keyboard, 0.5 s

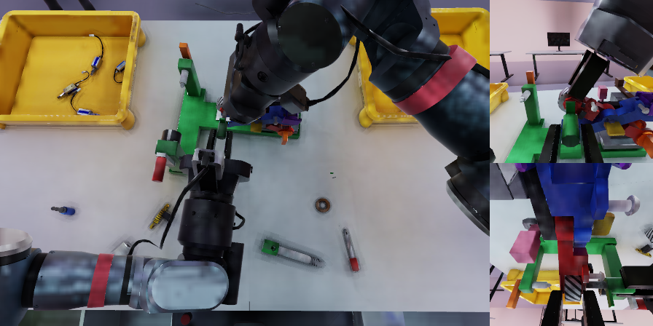R -27 429 248, -47 88 8, -12 3 -99, 17. L -43 453 190, 13 -1 99, 99 0 -13, 16. Camera 602, 0 96 29, 100 0 0

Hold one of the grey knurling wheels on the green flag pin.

R> x17 L> d1 w5 x16
